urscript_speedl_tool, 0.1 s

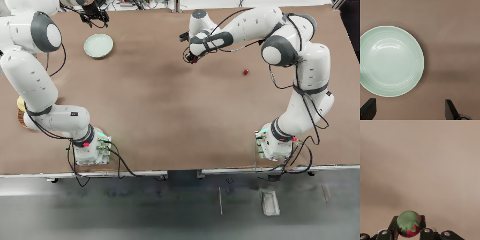R 92 1057 793, 0 100 -2, 85 1 53, 26. L -481 924 938, 0 100 0, 100 0 3, 85. Camera 1131, 0 94 35, 100 0 0

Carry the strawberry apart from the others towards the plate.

speedl(in_tool([0.053, -0.136, 0.000, 0.02, 0.01, 0.10]), a=5) # right
rq_move(255) # right
speedl(in_tool([0.000, 0.000, 0.000, 0.00, 0.00, 0.00]), a=5) # left
rq_move(0) # left
